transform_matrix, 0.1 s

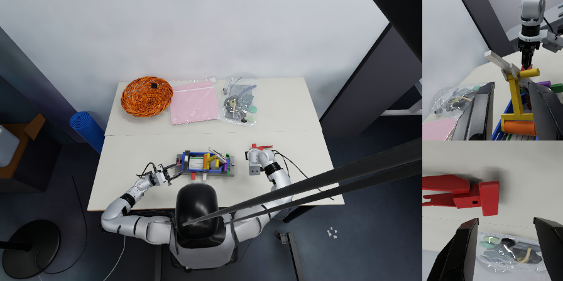R 353 -243 78, 49 -14 -86, 4 99 -13, 42. L 250 86 196, 31 -94 13, -83 -34 -45, 25. Camera -104 -33 1046, 49 -1 -87, -5 -100 -2
right matrix: -0.870 0.043 0.490 0.353 -0.029 0.990 -0.138 -0.243 -0.491 -0.135 -0.860 0.078; gripper: 0.042
left matrix: -0.468 -0.827 0.312 0.250 -0.033 -0.336 -0.941 0.086 0.883 -0.451 0.130 0.196; gripper: 0.025

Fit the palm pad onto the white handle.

right matrix: -0.870 0.051 0.490 0.358 -0.050 0.980 -0.192 -0.251 -0.490 -0.191 -0.851 0.074; gripper: 0.043
left matrix: -0.468 -0.827 0.311 0.250 -0.033 -0.336 -0.941 0.086 0.883 -0.451 0.130 0.196; gripper: 0.026
